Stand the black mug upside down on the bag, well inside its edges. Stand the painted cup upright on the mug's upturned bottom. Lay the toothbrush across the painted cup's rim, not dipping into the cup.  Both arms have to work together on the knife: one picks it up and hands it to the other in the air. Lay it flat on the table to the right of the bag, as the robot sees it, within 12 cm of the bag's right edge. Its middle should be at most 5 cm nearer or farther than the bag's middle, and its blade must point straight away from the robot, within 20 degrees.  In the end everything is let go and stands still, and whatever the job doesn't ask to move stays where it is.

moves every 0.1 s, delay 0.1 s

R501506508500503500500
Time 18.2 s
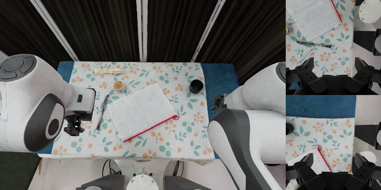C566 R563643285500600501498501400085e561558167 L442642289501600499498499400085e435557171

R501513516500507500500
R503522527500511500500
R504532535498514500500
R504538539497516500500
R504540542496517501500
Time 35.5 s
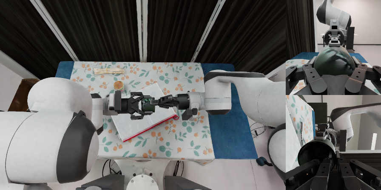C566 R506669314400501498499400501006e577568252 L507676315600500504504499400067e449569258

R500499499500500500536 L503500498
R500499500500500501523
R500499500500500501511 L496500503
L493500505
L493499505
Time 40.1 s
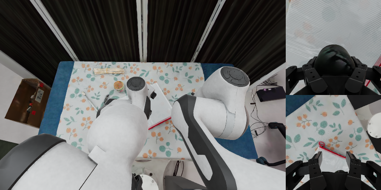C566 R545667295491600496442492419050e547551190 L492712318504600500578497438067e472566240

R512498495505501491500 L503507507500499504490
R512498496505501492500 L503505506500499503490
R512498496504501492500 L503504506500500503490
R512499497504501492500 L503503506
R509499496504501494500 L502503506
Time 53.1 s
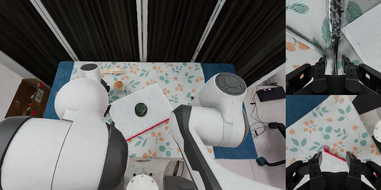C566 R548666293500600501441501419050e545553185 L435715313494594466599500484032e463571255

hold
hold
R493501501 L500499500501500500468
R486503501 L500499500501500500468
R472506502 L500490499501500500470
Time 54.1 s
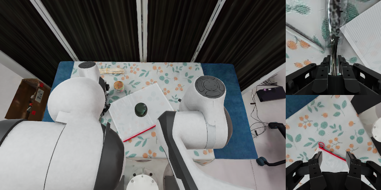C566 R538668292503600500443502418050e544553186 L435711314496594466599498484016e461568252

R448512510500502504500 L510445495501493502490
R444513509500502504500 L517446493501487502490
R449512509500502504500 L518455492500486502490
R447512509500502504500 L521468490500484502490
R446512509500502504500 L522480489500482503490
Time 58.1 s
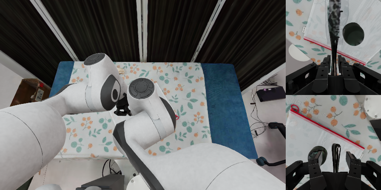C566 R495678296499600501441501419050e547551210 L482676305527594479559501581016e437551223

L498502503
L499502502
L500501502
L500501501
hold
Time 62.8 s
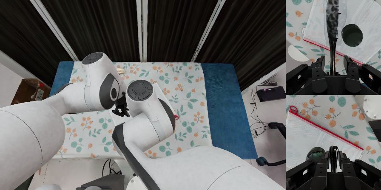C566 R495678294500600501441501419019e546551209 L481675307528594479559500581041e437551223

R513511494 L483468521504511502540
R524513497500507500490 L483480524505514502532
R533512500501511500490 L483495526506517503520
R532510503501512500490 L484503523505516504509
R538511504501516500490 L482511528505518506500
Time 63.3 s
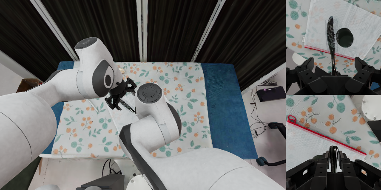C566 R503682292500600499434499425019e547551209 L477668315526595481570495571085e437551224

R541511505501519499490 L482514533506520507500
R534510504501516499490 L485511530505517507500
R537510504501517499490 L485511533505517506500
R539511504501519500490 L486511535506518505500
R533510504501517500490 L488508531505516504500
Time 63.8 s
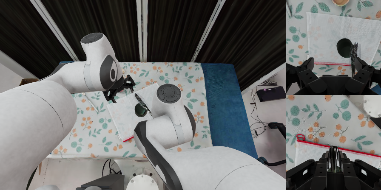C566 R517686293500600498420499440019e547551208 L472672324517597483585495552085e446553230

R537511504501518500490 L487510534506517504500
R539512504501519499490 L488511536507518504500
R533510504501516499490 L491509532506516503500
R536511504500517499490 L490510534507517503500
R538512504500518499490 L489510536507518504500
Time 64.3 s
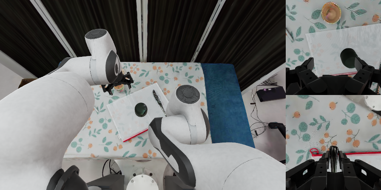C566 R531689294500600498408499461019e548550209 L467677333510599486595495531085e454557237

R532511504500516500490 L491508533507515503500
R535516505500516500490 L490508534506516503500
R536521505500516499490 L490508535507517503500
R534523505500515499490 L491507533507516503500
R531533505499513500490 L491511534507515503500
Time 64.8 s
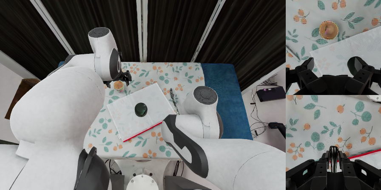C566 R544692295501600499401501483019e551550211 L463681343504600491600496509085e458562243

R526540505499510501490 L492513533507515502500
R521543505498508502490 L492514532506515502500
R513540505498506503490 L493512527505512502500
R505537505498503503490 L496513522504508502500
R500532507 L499513517504505501500
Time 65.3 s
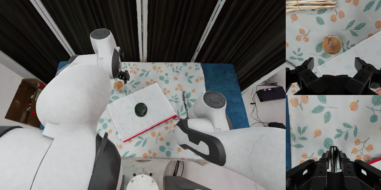C566 R556702294503600498400502497019e559552222 L459688351501600496600499490085e461566249

R497527508 L501513514504503501500
R495523510 L501511512503502501500
R494520510 L501508511503501500500
R494519510 L501505511
R493518510 L501504511503501500500
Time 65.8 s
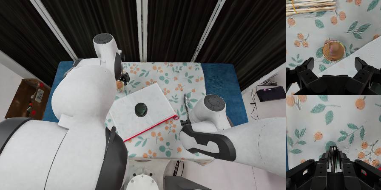C566 R558709294502600497400502498019e566554230 L459694353500600497599500487085e463570253

R493518510 L501503511503501500500
R493518509 L501503511503501500500
R493516509 L501501511
R493514509e506509520 L501499511
R493511509e504508518 L502496510
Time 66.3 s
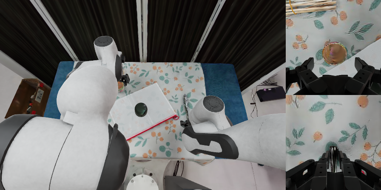C566 R558712294502600497400502499019e568556234 L459697354500600498599500486085e464571255

R493510509 L502494510
R492509508500498502490 L503493510
R492509508 L503493510
R494508507 L502495508
R496507505 L501497505
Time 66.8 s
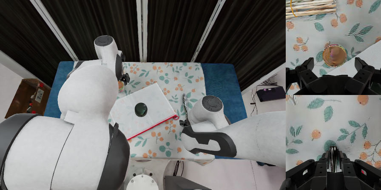C566 R557713295501600497400501498019e568556236 L459697355500600499599500485085e464571255

R498505503 L500499502
R500503501
hold
R502498499
R501498498
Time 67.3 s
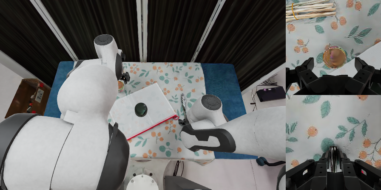C566 R556715297499600497400499497019e570558239 L459696356500600500599500485085e464571255

R501497498
R501498498
R501498498
R501497498
R501498498
R501498498
R501498498
R501498498
R501498498
R501498498
R501498498
R501498498
R500499498
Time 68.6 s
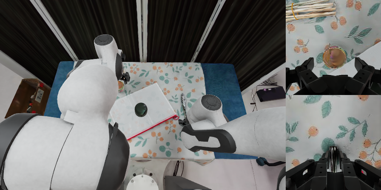C566 R557715297500600497400500497019e570558239 L459696356500600500599500485085e464572255

hold
hold
hold
hold
hold
R499500500500500500517 L500507499
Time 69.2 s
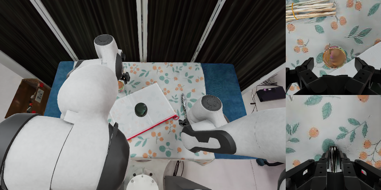C566 R557715296500600497400500497019e569558238 L459696356500600500599500485085e464572255

R499500500500500500517 L500515498
R499490500500500500517 L500525497
R500480500500500500509 L500533496
R501465500500500500540 L499529497
R503454500500499500540 L499522498
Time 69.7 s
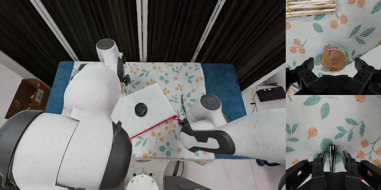C566 R555713296500600497400500497036e567556235 L459703355500600500599500487085e465574257

R506448498501499500540 L499514500
R507445497501499499535 L500506501
R507446495502499500523 L501501502500503499500
R506447495502499500510 L501498502500503499500
R503462495 L501498502500503499500
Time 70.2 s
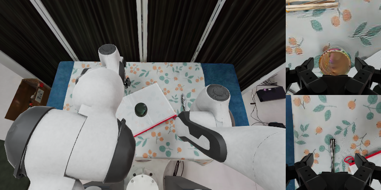C566 R556695297501600496400501498084e556551217 L459708355499600499599501488085e466576259

R500463495 L501498502500503499500
R498462495502499503500 L501498502500503499500
R497457495502499504500 L501498502500503499500
R497466497503499504500 L501498502
R496462499503498504500 L501498501
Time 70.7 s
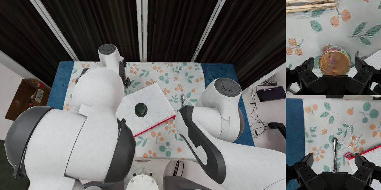C566 R557680295504600497400504498084e547551200 L459708355499600500599501485085e466576259

R494459499503498504500e493506462
R494462499503498505500
R493471501503498505500
R493483503502498505500
R493493503501498505500 L500500499500499499460
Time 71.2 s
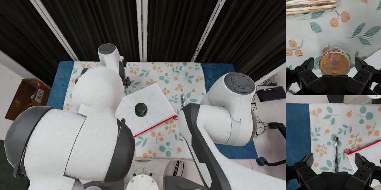C566 R558667294505600500400505499084e544552188 L459708355499600500599501485085e466576259

R493499504500498506500 L500500499500499499460
R493501504500498506500 L500499499500500500460
R493501504500498506500 L500499499500500500460
R495501504500498505500 L500499499500500500460
R496501504500498504500 L500499499500500500460
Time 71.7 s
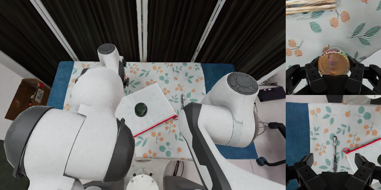C566 R557666294503600501400503498084e544553186 L459708355500600500599500485053e466576259

R497501503 L500499499500500500460
R498501503 L500499499500500500460
R498501503
R498501502
R499501502
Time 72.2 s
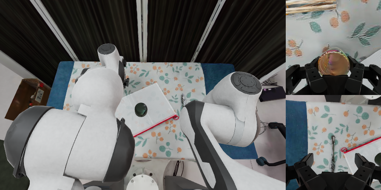C566 R556666294500600501400500496084e544553187 L459708355500600500599500485053e466576259

hold
L500489499
L500479499
L502465497
L503455494500502501490
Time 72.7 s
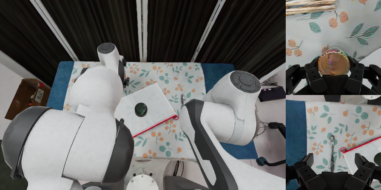C566 R556667295500600501400500496084e545552188 L460706355501600500599499485053e465575258

L504450491
L511454481500503502490
L517461472500503503490
L520468466500504503490
L524478460500505503490
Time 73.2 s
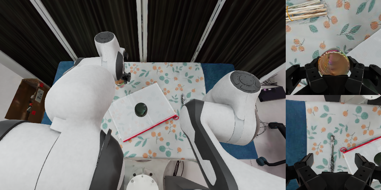C566 R556667295500600501400500496084e545552188 L464689353502600500598498479053e461567250

L526485458500506503490
L527490457500506503490
L527494457501506503490
L527496459501507502490
L528497460502507502490
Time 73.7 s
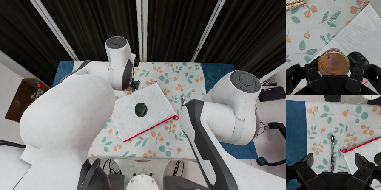C566 R556667295500600501400500496084e545552188 L476684339502600498595498469053e459560240

L528499461502507502490
L527500463503506502490
L525501467503505501490
L520501473503504501490
L514505480503503501490
